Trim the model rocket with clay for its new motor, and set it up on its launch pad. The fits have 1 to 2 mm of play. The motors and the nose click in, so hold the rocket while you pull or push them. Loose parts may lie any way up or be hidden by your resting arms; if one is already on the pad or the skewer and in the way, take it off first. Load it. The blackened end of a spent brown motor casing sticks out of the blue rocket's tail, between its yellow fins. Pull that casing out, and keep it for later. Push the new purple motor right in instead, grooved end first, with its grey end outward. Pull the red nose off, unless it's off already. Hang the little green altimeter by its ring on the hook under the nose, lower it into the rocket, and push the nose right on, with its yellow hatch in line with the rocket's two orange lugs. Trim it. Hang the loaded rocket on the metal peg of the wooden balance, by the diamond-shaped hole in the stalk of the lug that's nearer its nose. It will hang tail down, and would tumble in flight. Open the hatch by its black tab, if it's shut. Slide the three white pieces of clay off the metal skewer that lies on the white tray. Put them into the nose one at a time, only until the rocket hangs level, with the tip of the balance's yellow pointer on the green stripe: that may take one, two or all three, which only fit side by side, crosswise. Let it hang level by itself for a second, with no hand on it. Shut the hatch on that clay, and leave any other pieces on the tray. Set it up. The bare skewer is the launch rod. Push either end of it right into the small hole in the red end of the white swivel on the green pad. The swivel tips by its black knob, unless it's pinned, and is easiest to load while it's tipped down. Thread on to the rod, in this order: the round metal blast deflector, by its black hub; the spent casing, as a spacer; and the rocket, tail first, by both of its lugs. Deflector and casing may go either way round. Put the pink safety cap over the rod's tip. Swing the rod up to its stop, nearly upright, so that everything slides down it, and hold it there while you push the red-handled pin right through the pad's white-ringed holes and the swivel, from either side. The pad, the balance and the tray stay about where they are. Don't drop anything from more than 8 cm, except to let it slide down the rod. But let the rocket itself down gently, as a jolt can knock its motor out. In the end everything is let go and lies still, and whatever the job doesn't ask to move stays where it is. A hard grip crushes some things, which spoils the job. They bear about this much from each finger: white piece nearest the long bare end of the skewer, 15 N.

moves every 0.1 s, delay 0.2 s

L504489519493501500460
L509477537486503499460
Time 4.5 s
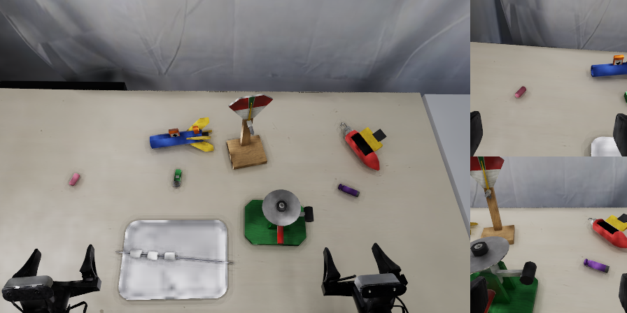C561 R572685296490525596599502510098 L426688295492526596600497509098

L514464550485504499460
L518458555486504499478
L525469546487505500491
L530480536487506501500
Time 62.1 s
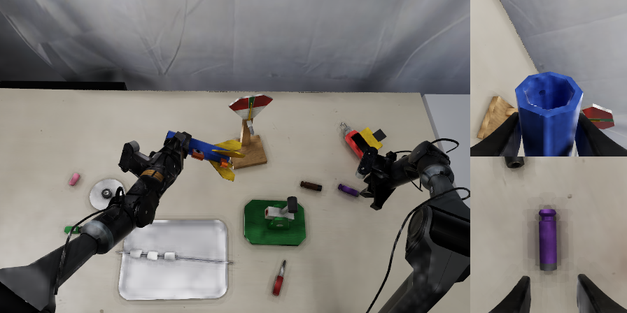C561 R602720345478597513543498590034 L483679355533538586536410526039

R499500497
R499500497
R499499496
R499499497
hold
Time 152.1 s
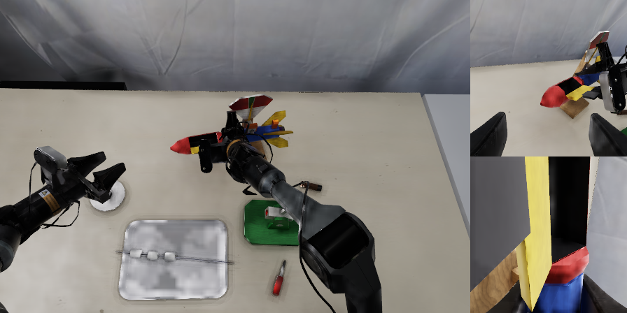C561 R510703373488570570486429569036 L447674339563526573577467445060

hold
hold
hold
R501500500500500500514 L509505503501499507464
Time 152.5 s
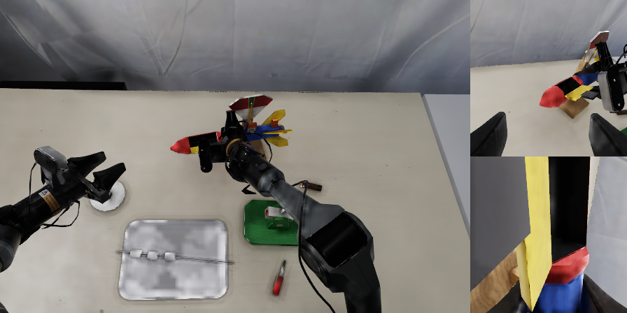C561 R510703373488570570485429569036 L447674339563526573577467445060

R501500500500500500506 L518510505503498515464
R500499500499500503515 L524514504505496521479
R500499499498500507509 L524515501506495524500
R499498498497500510506 L521516496505496524500
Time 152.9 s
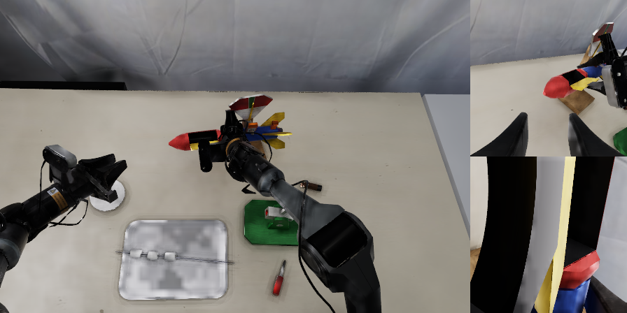C561 R510702373488570570484429568046 L452677341559533574581478445026

R497497497497500511500 L519517492503496525500
R498499496497500511513 L516517487502497525500
R498501496497500511513 L514518483502497525500
R499502495497500510507 L510519478501499525500
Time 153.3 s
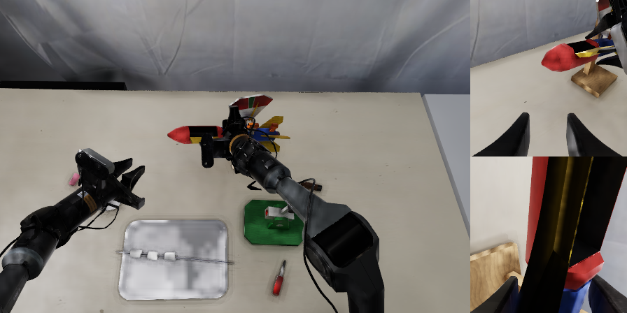C561 R509699374481570569492429570058 L460682339547544576584503447026

R500501495497500510500 L507520475499500525500
R503495488497500508500 L504520474497500524500
R506489482497500506500 L501520474497501524500
R509483476498500503500 L499520477496503524500
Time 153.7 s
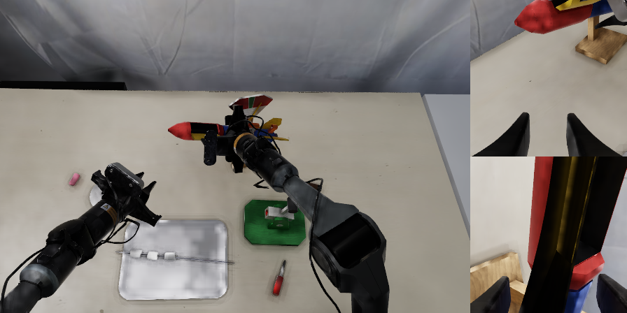C561 R509698373473569567499430572064 L464688332534556576580525446026

R511480472 L498521479494505524500
R509489479 L500522481492506523500
R505500486497501500500 L502521483490507521500
R502509492497501500500 L506523486489509519500
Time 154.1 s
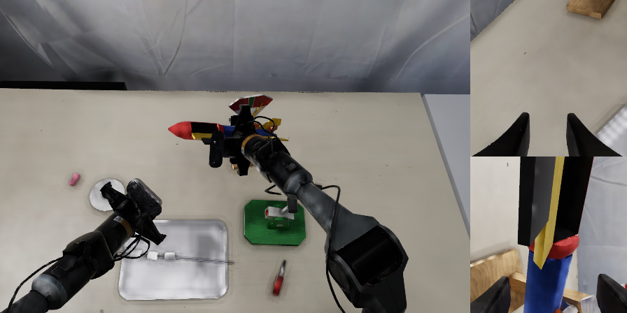C561 R512688367471567568501429570064 L465695325521568570569541440026

R502512493496501500500 L508524487487511518500
R502511493496501500500 L512525486486513516500
R501510494497501500500 L515524485485514514500
R501508495 L518524482484515511500
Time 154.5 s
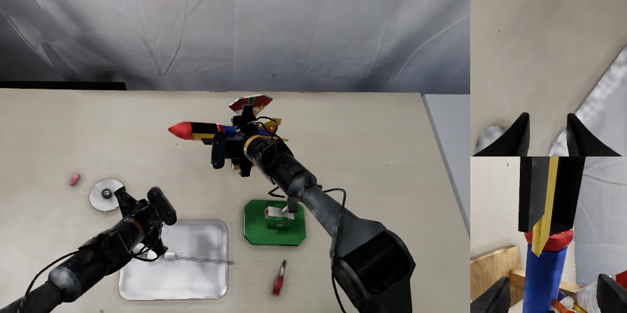C561 R512689366471568568501430571064 L467702321514581558552544427026

R500505497 L520523480484516510500
R499502499 L522521478484518508500
L523520476484519506500
L525517474484519504500
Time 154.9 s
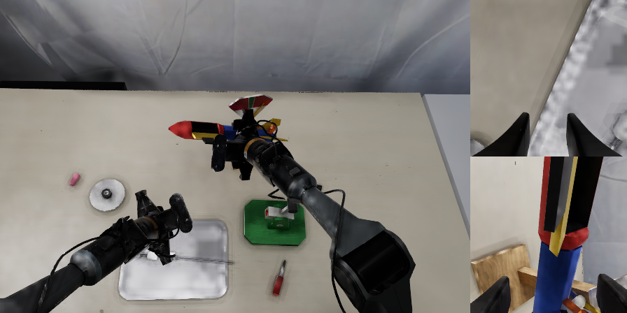C561 R512691365471569566502431572064 L474710315513591540534533412026

L526516473484520502500
L526513474485519500500
L523510476488517499500
L520508479490515499500
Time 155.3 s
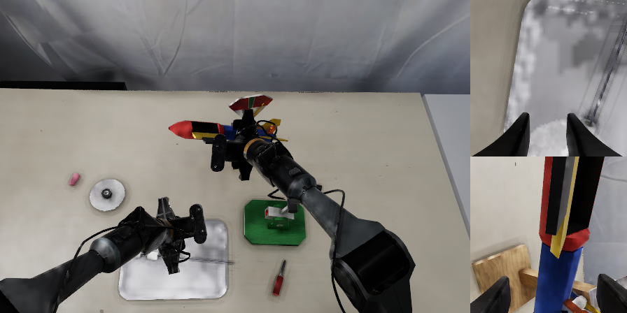C561 R512691365471569566502431573064 L482715308518596520515517403026

L513505486493510500500
L510504488494508500500
L509503488495507499500
L509503488495507499500
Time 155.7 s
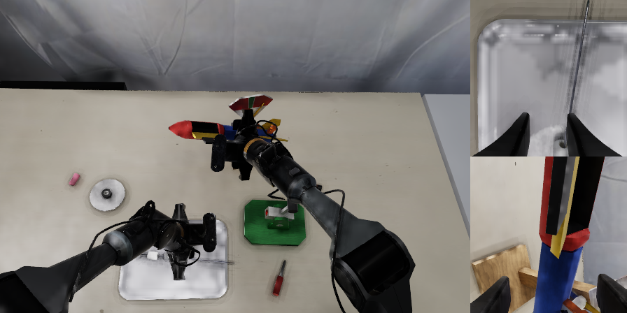C561 R512691365471569566502431572064 L488717304521597509503509400026

L509502489495507499500
L508502490496506499500
L508502490496506499500
L508502490496506499500
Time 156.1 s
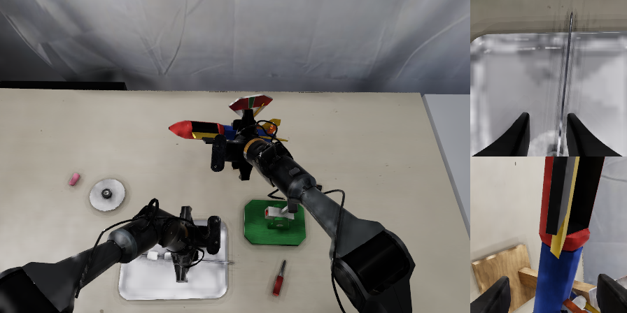C561 R512691365471569566502431572064 L491718302524597505497505400026

L507501491496506500500
L504501492497504500500
L502501494498503501500
L500501495
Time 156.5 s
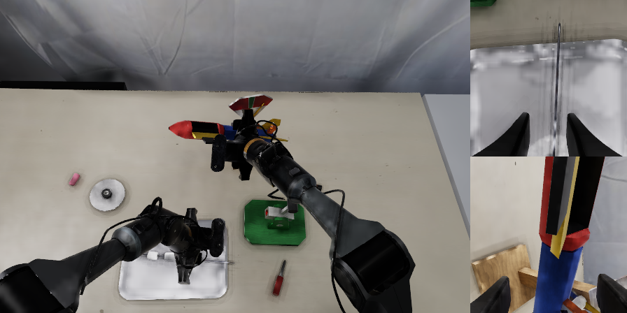C561 R512691365471569566502431572064 L493718301526597501493503400026

L500501495
L500501496
L500501496
L499500496
L499500498
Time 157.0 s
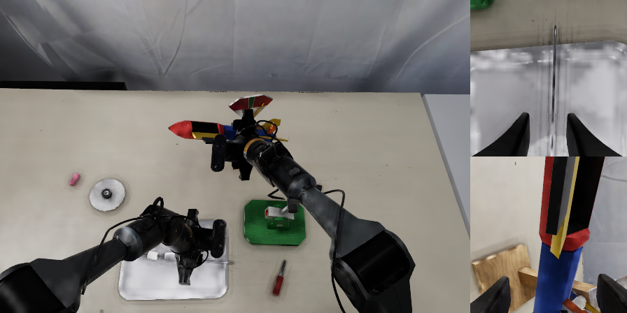C561 R512691365471569566502431572064 L493719300525597500492502400026

hold
hold
hold
L503508500
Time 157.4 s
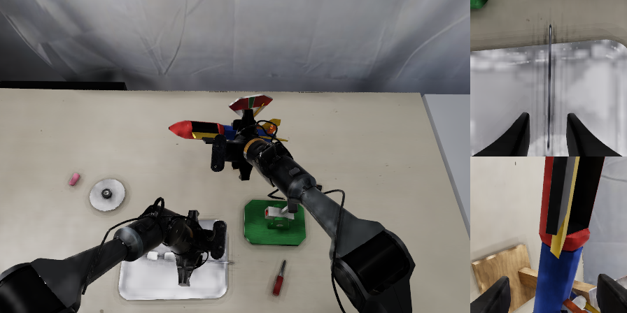C561 R512691365471569566502431572064 L493719299525597499491501400026

L505515499
L506519499
L505518500
L504516500
L503513500
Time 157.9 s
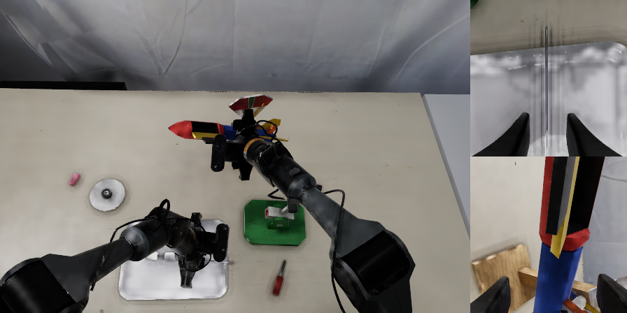C561 R512691365471569566502431572064 L495723299524597498490501401026

L502512500
L502511500
L501511500
L501511500
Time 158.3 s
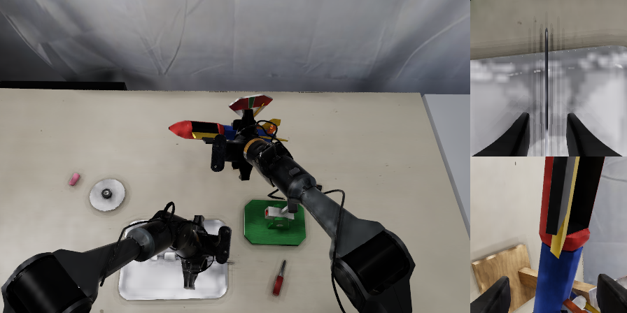C561 R512691365471569566502431572064 L496726299524597498490501401026

L500509500
L500506500
L499504500
L499503500
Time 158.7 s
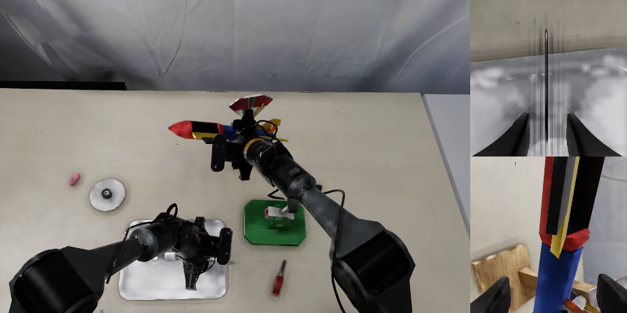C561 R512691365471569566502431572064 L496729299524597498490501401026

L499503500
L499503500500499499475
L499502500500499499475
L499501500500500500490
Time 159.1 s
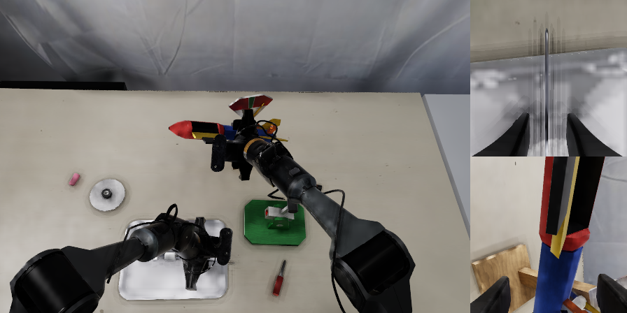C561 R512691365471569566502431572064 L496729298525597498490501400011

hold
hold
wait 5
R504495490496505505472 L499489500
R508489481493511510472 L500477500
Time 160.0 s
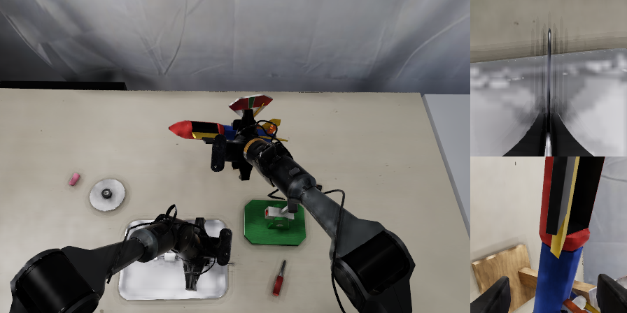C561 R512691365471569566502431572064 L496729298525597498490501400002

R511485474490515514484 L499469502499498500500
R512483471489517517500 L499464505499496499500
R509484470488517518500 L496468511497491498500
R507486470488518517500 L492473516495486498500
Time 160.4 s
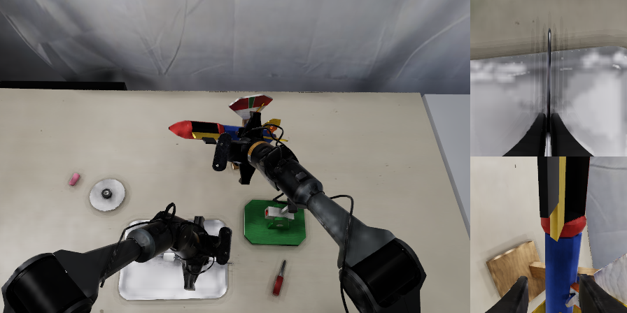C561 R515686359472571565519438576037 L495723298524597498491500400002

R503488471488518517500 L488479521494482498500
R500489471488518517500 L486481524493479498500
R495490471488517517500 L486482526492477497500
R491491471488517517500 L487483526492476497500
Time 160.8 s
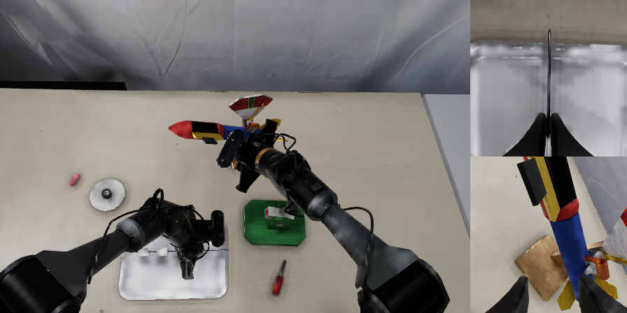C561 R517682350471573561545454576037 L491718304525597497509494401002

R487493471488517517500 L487485525491476496500
R485494471488517517500 L487487524491476496500
R484494471488517517500 L486487525491476495500
R485494472489517516500 L487487525491476495500
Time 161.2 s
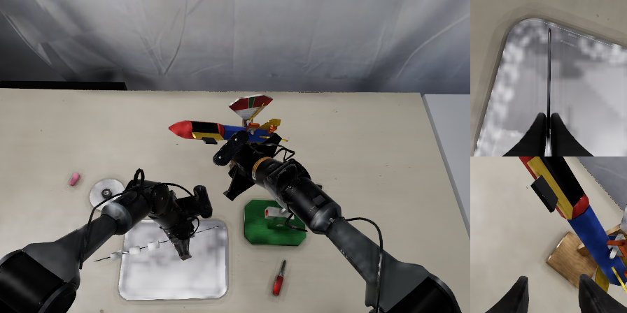C561 R512679341468575558567474570037 L485715313529596496535486407002

R482496472489517515500 L487486525491477494500
R479499473489517515500 L487486525492477494500
R474503473490516514500 L487486524492477493500
R471506474490515514500 L488486524493478493500
